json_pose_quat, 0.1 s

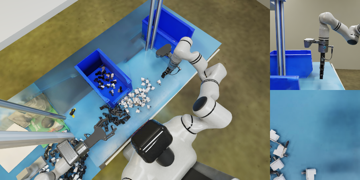R 261 -401 93, 5 -4 -100, -12 -99 3, 53. L 240 86 241, 0 -99 -14, -100 0 0, 62. Camera 122 27 907, 24 -22 -95, -68 -73 0
{"right": {"position": [0.261, -0.401, 0.093], "rotation": [0.019, 0.998, -0.061, 0.025], "gripper": 0.053}, "left": {"position": [0.240, 0.086, 0.241], "rotation": [0.464, 0.534, -0.534, 0.463], "gripper": 0.062}}

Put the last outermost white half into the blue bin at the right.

{"right": {"position": [0.247, -0.357, 0.069], "rotation": [0.001, 0.999, -0.049, 0.003], "gripper": 0.054}, "left": {"rotation": [0.464, 0.534, -0.533, 0.464]}}
